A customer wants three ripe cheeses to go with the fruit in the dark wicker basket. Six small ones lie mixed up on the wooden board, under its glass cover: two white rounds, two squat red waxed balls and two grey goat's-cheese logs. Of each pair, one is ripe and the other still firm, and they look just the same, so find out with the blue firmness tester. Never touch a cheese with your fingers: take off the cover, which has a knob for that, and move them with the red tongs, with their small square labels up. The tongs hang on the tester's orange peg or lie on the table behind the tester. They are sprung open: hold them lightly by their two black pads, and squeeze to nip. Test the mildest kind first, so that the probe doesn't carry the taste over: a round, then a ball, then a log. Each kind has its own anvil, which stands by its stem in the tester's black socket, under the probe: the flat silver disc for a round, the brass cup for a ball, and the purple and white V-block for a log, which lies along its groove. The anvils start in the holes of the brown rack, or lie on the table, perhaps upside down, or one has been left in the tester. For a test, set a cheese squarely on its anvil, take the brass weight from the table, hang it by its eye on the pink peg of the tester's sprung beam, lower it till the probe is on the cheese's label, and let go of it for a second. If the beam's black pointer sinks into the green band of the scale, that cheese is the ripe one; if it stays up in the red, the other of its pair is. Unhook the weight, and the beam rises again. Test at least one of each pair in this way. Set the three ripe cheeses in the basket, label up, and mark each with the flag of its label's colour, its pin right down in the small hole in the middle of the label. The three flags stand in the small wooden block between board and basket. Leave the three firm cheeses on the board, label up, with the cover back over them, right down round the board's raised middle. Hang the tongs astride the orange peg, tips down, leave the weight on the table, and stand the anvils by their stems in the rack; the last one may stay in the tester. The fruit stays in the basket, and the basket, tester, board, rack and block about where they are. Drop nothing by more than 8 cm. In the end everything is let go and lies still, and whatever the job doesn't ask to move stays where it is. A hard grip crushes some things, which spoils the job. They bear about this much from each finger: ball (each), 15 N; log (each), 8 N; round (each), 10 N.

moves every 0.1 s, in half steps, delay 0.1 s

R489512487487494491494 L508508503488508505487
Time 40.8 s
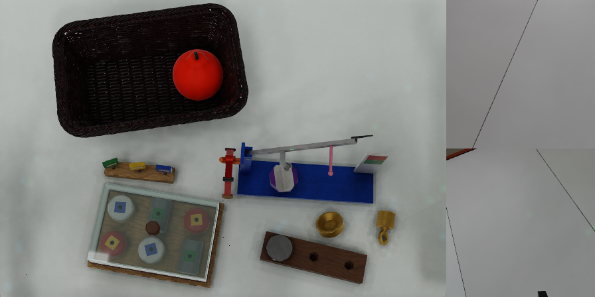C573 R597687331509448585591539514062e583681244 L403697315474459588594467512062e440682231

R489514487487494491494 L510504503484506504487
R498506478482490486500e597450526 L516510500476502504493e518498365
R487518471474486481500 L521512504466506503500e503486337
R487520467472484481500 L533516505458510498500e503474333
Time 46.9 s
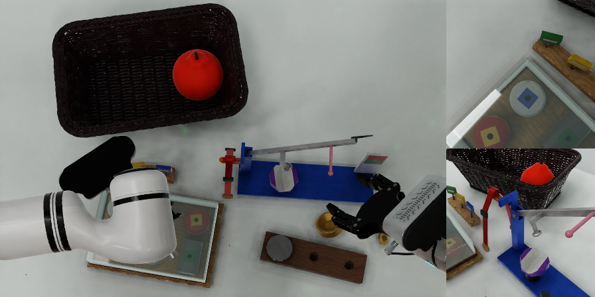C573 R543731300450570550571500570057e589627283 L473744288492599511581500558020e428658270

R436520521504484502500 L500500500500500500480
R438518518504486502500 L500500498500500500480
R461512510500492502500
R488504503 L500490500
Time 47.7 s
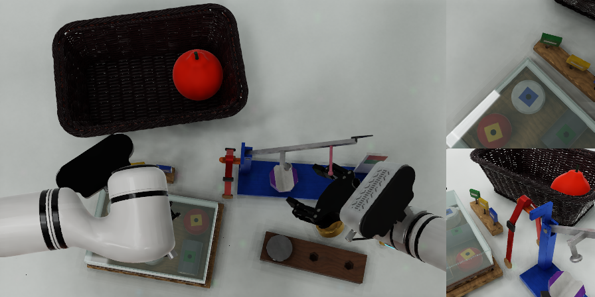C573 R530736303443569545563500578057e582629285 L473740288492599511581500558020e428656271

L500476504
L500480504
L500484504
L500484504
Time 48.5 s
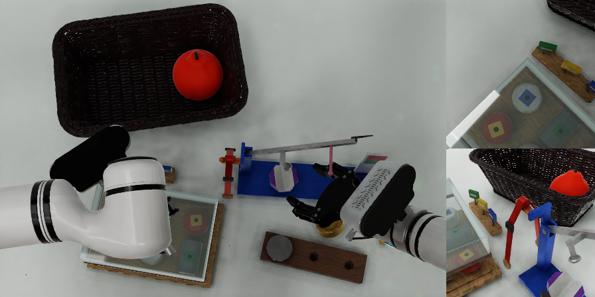C573 R530735304443569546563500578057e582629285 L473733288492599511581500558020e428654273

L500496504
L500496504
L500496504
hold
hold
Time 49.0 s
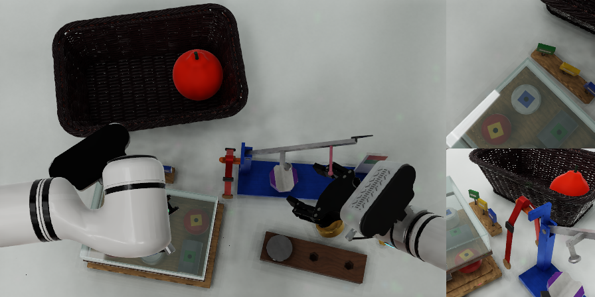C573 R530735304443569546563500578057e581630285 L473733288492599511581500558020e427653273

hold
R485518512 L475500507
R470534523 L447502511
R464544520 L431504513
R466546518 L433502513
R473534511 L435502515
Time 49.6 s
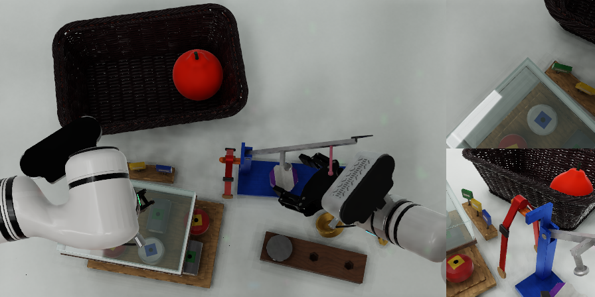C573 R525742309443568546563500577057e578634285 L463733291492599511582500557020e419650269

R480524504 L433504513
R492514499500498500460 L435504513
R498506496500498500460 L433504513
R500504496500500500460 L433502515
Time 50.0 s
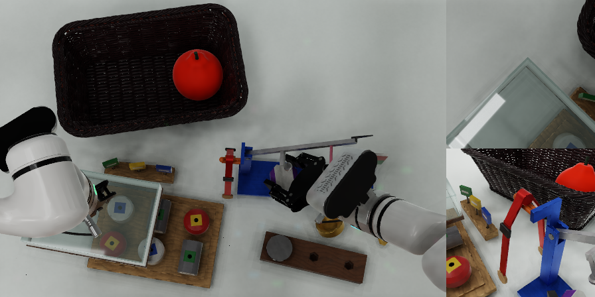C573 R521745311443568546562500578043e575637284 L450733294492599511582500557020e409646263

R502504498500500500460 L431502513
R502504498500500500460 L433502513
R502504498498500498460 L433504513
R500498498 L433504513
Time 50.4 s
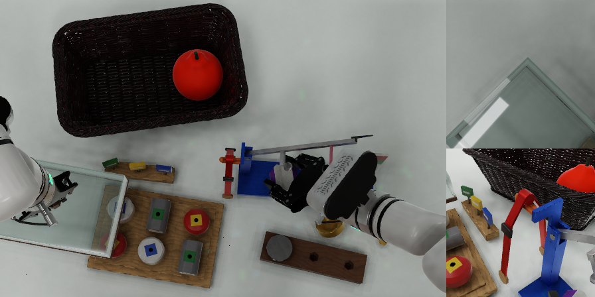C573 R521745311442568546562500578041e575637284 L437733297492599511582500557020e401642257

R500494500 L433502513
R504478496 L441514510e485502473
R507464491 L449528509e492514477
R523478470500502500490 L472550503
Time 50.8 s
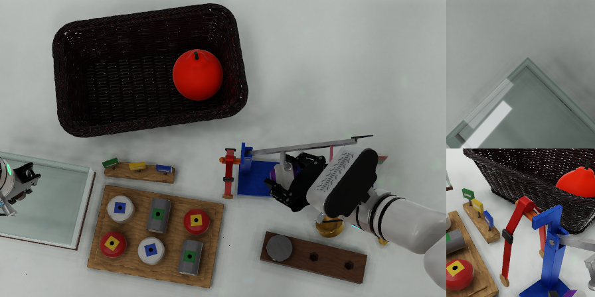C573 R521742310443569545562500578041e575635285 L424735300492599511582500557020e398640252

R538492458502504500490 L492562501
R547504445498506500490 L504552496
R543500447500506500490 L502534498
R543500445500506500490 L500518500500502500540
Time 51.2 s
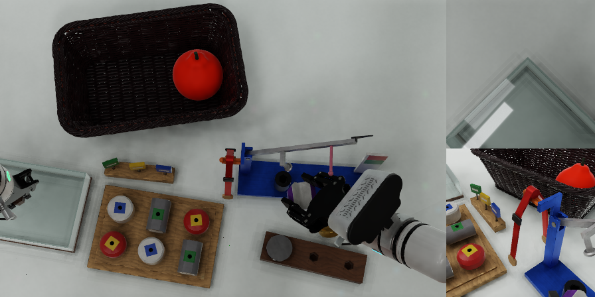C573 R528740301444568547564499577041e580635284 L422745300492599511581500558020e399645250

R543502445 L500508498500502500540
R545504445498504500490 L500504496500500500535
R543504445498506500490 L500504496500500500515
R537510450 L514476495498496498500
